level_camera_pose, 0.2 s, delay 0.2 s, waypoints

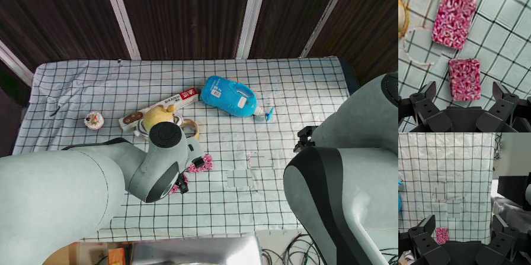R 242 549 158, 2 100 2, 3 2 -100, 85. L -74 801 207, -1 100 -2, 46 -1 -89, 85. Camera 872, 0 91 42, 100 0 0
R561637290502600502503502400085 L482700302499600498546499411085

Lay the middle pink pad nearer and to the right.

L479699300500600500548500412085
